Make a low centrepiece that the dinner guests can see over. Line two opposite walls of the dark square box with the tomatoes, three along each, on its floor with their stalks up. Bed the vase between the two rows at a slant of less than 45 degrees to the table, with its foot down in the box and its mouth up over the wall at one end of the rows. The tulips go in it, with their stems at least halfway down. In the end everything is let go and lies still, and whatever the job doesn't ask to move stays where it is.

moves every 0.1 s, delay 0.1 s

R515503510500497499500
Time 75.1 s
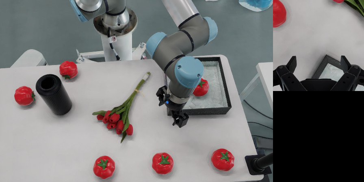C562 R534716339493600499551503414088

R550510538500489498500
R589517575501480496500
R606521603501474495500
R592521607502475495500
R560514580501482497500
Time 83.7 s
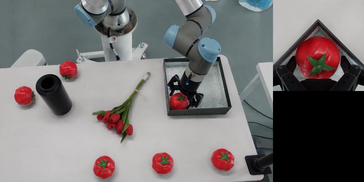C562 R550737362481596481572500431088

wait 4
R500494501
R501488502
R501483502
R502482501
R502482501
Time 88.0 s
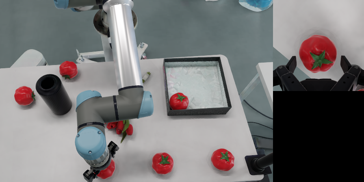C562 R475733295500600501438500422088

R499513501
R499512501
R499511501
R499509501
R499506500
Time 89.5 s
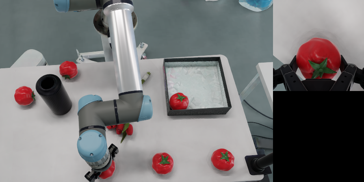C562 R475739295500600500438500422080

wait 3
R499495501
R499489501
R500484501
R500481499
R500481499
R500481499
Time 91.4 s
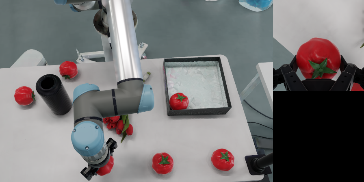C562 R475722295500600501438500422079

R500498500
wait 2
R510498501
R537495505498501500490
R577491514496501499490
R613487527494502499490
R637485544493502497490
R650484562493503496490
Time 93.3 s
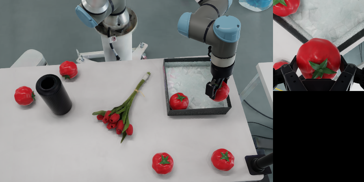C562 R585710362518597483431500428079

R504501505
hold
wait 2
R501507500
R501513499
R501517499
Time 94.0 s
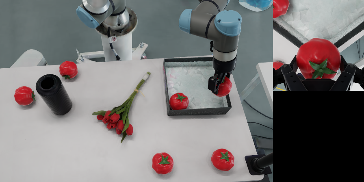C562 R587711366519597482431500428079

R501517499
R501517499
R502518499
R502518498
R501517498
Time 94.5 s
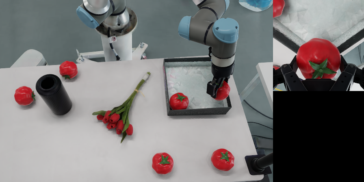C562 R588718365519597482431500428079

R501516499
R501517499
R502517499
R502518499
R501517499
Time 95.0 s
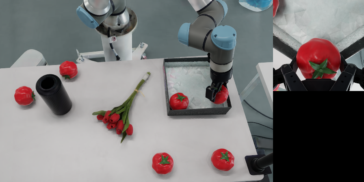C562 R589726364519597482431500428079

R501518499
R501517499
R501517499
R501515499
R501513499
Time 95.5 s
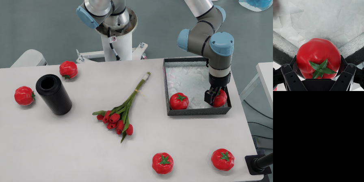C562 R589733364519597482431500428079

R501510499
R500508499
R500506500
R500505500
R500503500
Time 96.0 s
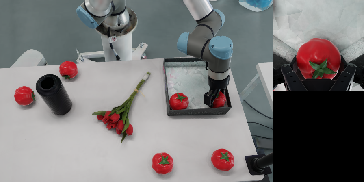C562 R590736363519597482431500428079

hold
R500501500501500501514
R500502500501500501509
R500501500501500500509
R500501500500500500508
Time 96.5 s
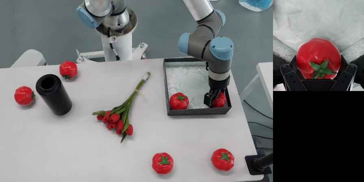C562 R590737363518597483431500428084

hold
hold
hold
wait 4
R499494501
R499488501
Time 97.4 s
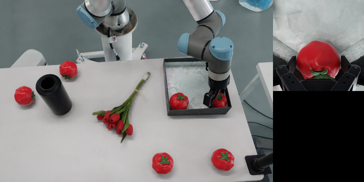C562 R590737363518597483431500428088

R498483502
R499482501
R498483502
R499483501
R498483502
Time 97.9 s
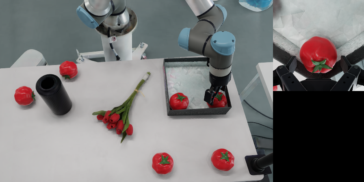C562 R589730364518597483431500428088

R499483501
R499483501
R499483501
R499488501
R499494501
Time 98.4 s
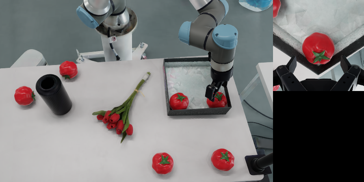C562 R588723365518597483431500428088

hold
hold
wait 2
R498500494501503500500
R491500476502510500500
R480501451505521501500
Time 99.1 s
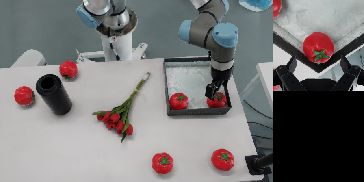C562 R588722364518597483429501430088

R465503429508531501500
R451503414510539502500
R435505407510543502500
R423506406510546503500
R413508412510546502500
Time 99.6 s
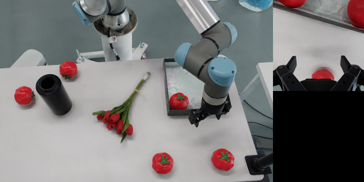C562 R568723329507599489403505477088

R412508424510544502500
R417508440508538502500
R432507457506529502500
R454505474504518501500
R478504488502508500500
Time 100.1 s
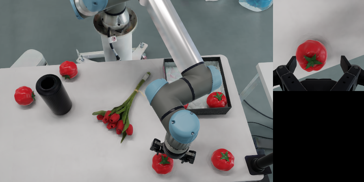C562 R532725300501600499407501536088

R494503497
R499502500
R499502500
hold
hold
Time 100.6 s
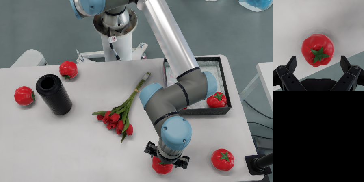C562 R529726298501600500408501540088

R499507500
R499513500
R499517500
R500518500
R500518500
R500518501
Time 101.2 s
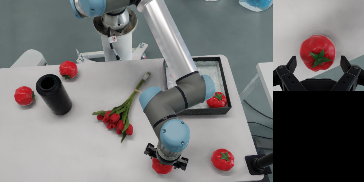C562 R529731298501600500408501540088

R500515501
R500513501
R500512500
R500510500
R500509500
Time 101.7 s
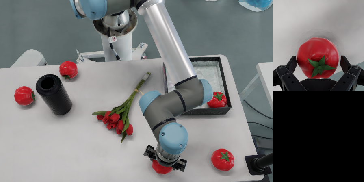C562 R529737298501600500408501540088

R500506501
R499505501
R500503501
hold
R500501500500500501460
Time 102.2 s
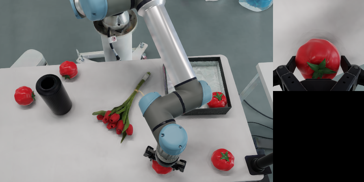C562 R529739298501600500408501540088

R500501500500500501460
R500501500500500500460
R500501501501500500460
R500501501501500500460
R500501501501500500460
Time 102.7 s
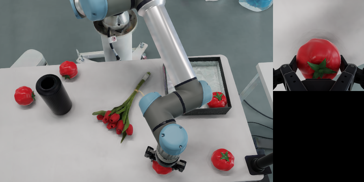C562 R529739298500600500408500540080

hold
hold
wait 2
R499495501
R499489501
R499484501
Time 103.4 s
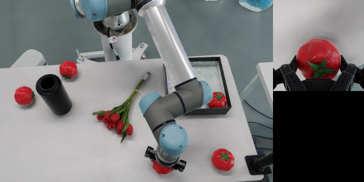C562 R529739298500600501408500540080

R500479498
R500479498
R500479498
R500479499
R500484499
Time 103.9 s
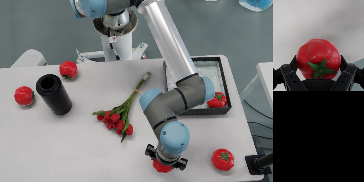C562 R529732298500600501408500540080

R500490499
R500495499
R500496499
R500497499
hold
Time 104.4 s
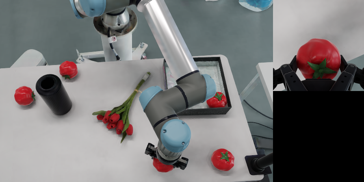C562 R529729298500600501408500540080

hold
hold
hold
R506498505499497500490
R520492517498490501490
R540483536497479502490
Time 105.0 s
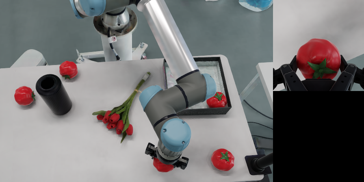C562 R530728299501600500407500538080

R557476554496469503490
R565473571495461503490
R565472584494457503490
R559474593494454504490
R550478594494455504490
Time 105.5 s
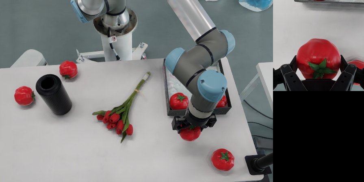C562 R556717328498600492401497485080

R538483589494457504490
R526488578495463503490
R516493561496471503490
R509497539497482502490
R504499517499492501490
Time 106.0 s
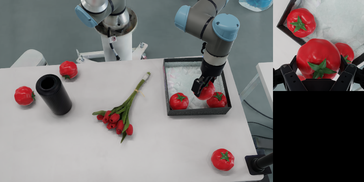C562 R570710363500599484426489433080

R501500504
hold
hold
hold
hold
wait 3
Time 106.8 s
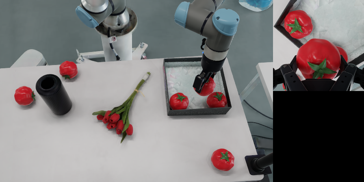C562 R570710366501599484429489430080

R500506501
R500512501
R500517502
R500517502
R500517502
R500517502
R500518502
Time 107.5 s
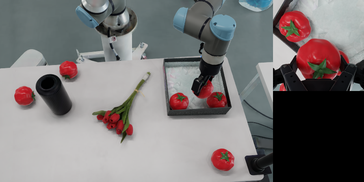C562 R570717366501599483429489430080

R500515502
R500515502
R501515502
R500517503
R500517502
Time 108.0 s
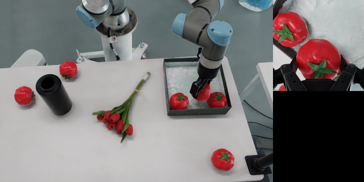C562 R570724367501599484429489430080

R500517502
R500517502
R500517503
R500514502
R500513502
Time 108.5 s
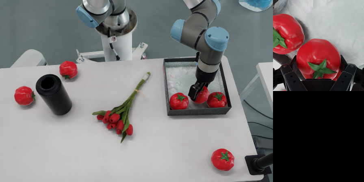C562 R570731368501599484429489430080

R500512501
R500511502
R500508501
R500505501
R500505500
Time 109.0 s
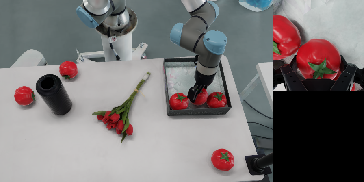C562 R571736368501599484429489430080

R500503497
R500502495
R500500493
R499500493
R499500493
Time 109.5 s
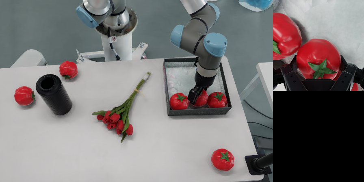C562 R571737366501599483429489430080

R500500493
R500501493
R500501493
R500501495
R500500498
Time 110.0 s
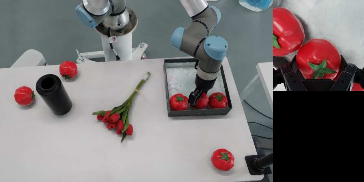C562 R571737363501599483429489430079

R500500500500500500514
R499500500500500500509
R499500500500500500509
R499500500500500500507
hold
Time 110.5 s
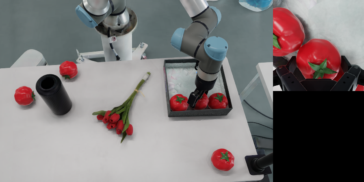C562 R571737363500599483429489430088

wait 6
R500494501
R500488501
R501483502
R502483501
R501483502
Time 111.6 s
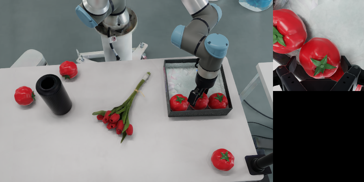C562 R570733363500599484429489430088

R501489501
R501488501
R502487501
R502483502
R502483502
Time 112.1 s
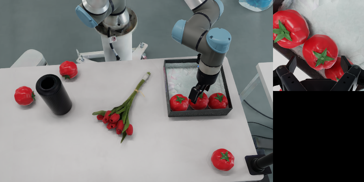C562 R570727363500599484429489430088

R501484502
R501490501
R501496501
hold
hold
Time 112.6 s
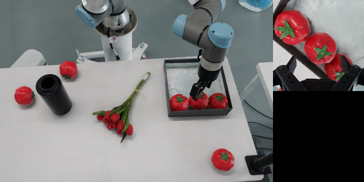C562 R570722364500599483429489430088

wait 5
R503499496
R510499484501498499500
R519499468502495498500
R526499451502491496500
R530500439502489495500
R529502428502487494500
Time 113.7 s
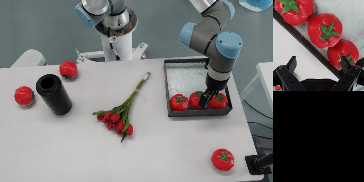C562 R578721351505599485435492425088

R525506423502487493500
R519508420501486493500
R513510424500487493500
R506511430499488494500
R501511441499490494500
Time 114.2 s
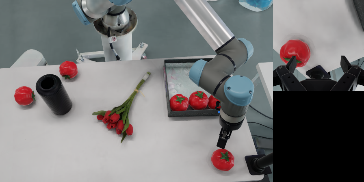C562 R588723317519598489451499413088

R498511454499492495500
R497508472499494497500
R497505488
R498503497
R499502499
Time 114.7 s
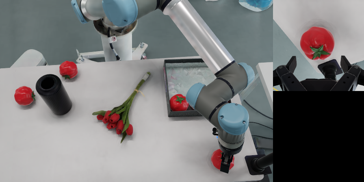C562 R588725302525596489460500408088

R499502499
R499502500
R499503500
R499502500
hold
hold
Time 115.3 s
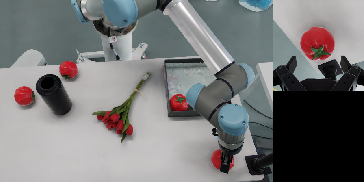C562 R588726301525596489460500408088

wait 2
R500506500
R500512500
R500517500
R500517500
R500516500
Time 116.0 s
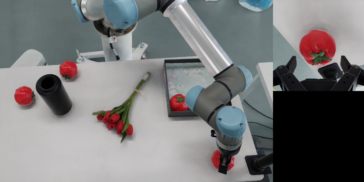C562 R588730301525596489460500408088

R500515500
R500513500
R500512500
R500511500
R500507500
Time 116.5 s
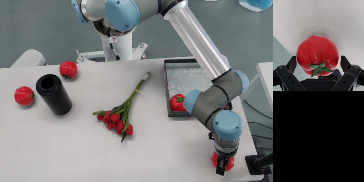C562 R588736301525596489460500408088

R500505500
R500505500
R500505500
R500503500
hold
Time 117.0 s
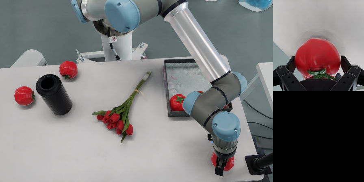C562 R588739301525596489460500408088

hold
R500500500500500500460
R500500500500500500460
R500500500500500500460
R500501500500500500460
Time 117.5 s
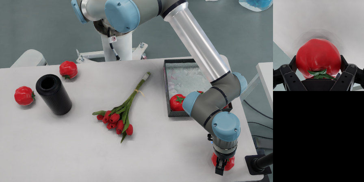C562 R588739301525596489460500408081

R500501500500500500460
R500501500500500500460
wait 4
R500495500
R500489500
R500483500
R501478499
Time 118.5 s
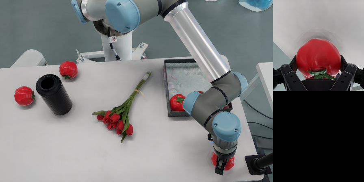C562 R588738302525596490460501408080

R501477499
R501484499
R501490499
R501495499
R501495499
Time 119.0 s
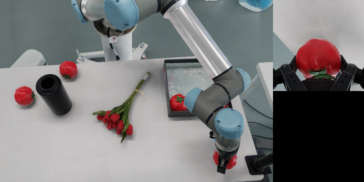C562 R588733302525596490460500408080

R501496499
R500497499
hold
hold
hold
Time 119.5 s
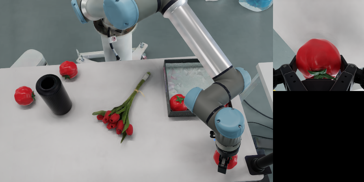C562 R588732301525596489460500408080

hold
R503495510501496500490
R511483536502486499490
R519469572503473498490
R522460600504463496490
R517458608504460494490
R510464598503464494490
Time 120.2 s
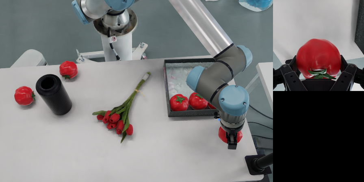C562 R594720327530595502494504400080

R504476569502476495490
R502490533501489498490
R501499509
R501502501
R500502501
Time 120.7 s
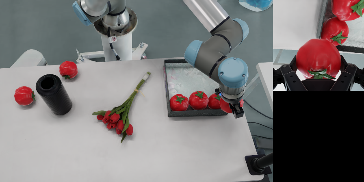C562 R595712350533594513522506403080

R500502501
R500502501
R500502501
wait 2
R500501511500496499490
R499503540501486496490
R496504577502474492490
R490505604502465489490
R484505611502464488490
